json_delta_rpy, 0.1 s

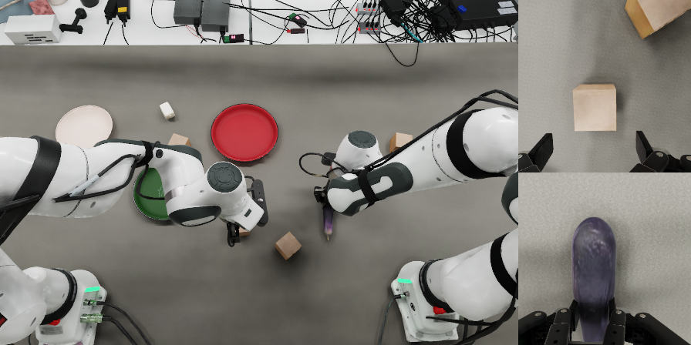R 259 -269 22, -19 4 -98, -20 -98 0, 33. L 192 51 105, 0 0 -100, -99 -13 0, 89. Camera -55 -1 1053, 39 -3 -92, -3 -100 2

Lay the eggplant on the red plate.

{"right": {"position": {"x": 0.9, "y": 0.8, "z": 7.7}, "grip": 0.00}}
